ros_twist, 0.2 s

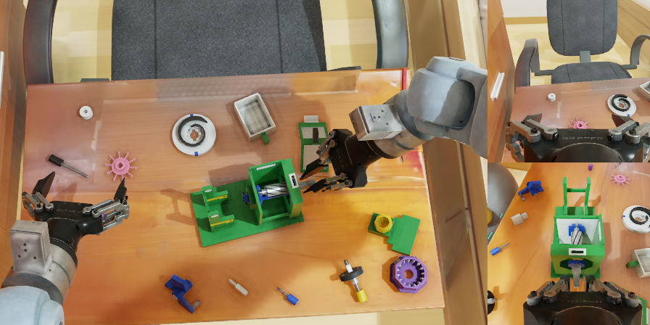R 398 -117 58, -12 53 -84, 98 21 0, 21. L 408 210 131, 79 -13 -60, -15 -99 2, 104. Camera 102 -2 1099, 31 -2 -95, -5 -100 0

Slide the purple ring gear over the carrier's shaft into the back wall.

right_twist: {linear: {x: 0.000, y: -0.002, z: 0.001}, angular: {x: 0.00, y: 0.00, z: 0.00}}
right_gripper: {position: 0.021}
left_twist: {linear: {x: 0.000, y: 0.000, z: 0.000}, angular: {x: 0.00, y: 0.00, z: 0.00}}
left_gripper: {position: 0.104}
